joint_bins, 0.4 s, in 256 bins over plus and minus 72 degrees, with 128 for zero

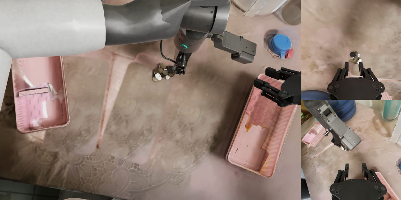R joints -18 65 16 -115 53 44 46, 369 -226 184, 38 73 -57, 75 -60 -27, 34. L joints -85 3 99 -73 -28 68 -59, 408 -55 73, 0 0 -100, -100 0 0, 27. Camera 145 25 847, 20 -4 -98, 16 -98 8

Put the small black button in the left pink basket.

128 128 128 128 128 128 128 116 129 127 132 130 113 129 143 95
